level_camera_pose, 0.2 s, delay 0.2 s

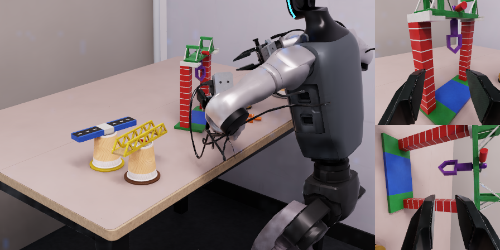R 148 394 1464, -93 35 -10, -36 -91 21, 23. L 57 434 1337, -34 -13 93, 94 4 35, 48. Camera 564, 0 37 93, 100 -1 0
R537599616407535490464409521023 L514609584466487593594504535048

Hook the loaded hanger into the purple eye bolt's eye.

R546607619401506516505420560033 L508607576475493597597501525048
